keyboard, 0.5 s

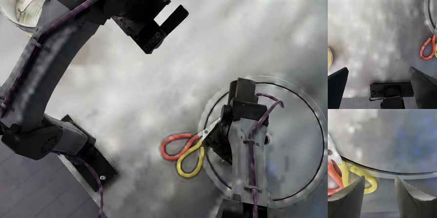R 135 917 95, -1 100 -10, 75 -6 -66, 43. L -39 637 317, 35 88 31, 65 1 -76, 87. Camera 949, 0 97 23, 100 0 0

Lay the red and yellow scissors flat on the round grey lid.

R> a55 f8 e2 z4
